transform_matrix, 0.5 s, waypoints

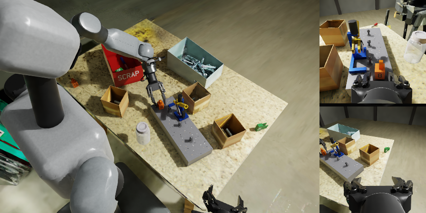R 291 -454 246, 75 30 -58, 38 -92 1, 89. L 497 67 68, -28 -73 -62, -93 36 0, 49. Camera -48 -480 1045, 43 44 -79, 71 -70 0
right matrix: 0.536 0.382 0.753 0.291 0.232 -0.924 0.304 -0.454 0.812 0.011 -0.584 0.246; gripper: 0.089
left matrix: -0.226 -0.934 -0.277 0.497 -0.582 0.358 -0.730 0.067 0.781 -0.004 -0.624 0.068; gripper: 0.049

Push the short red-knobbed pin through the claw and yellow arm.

left matrix: -0.223 -0.935 -0.275 0.494 -0.588 0.354 -0.727 0.062 0.778 -0.001 -0.629 0.064; gripper: 0.000
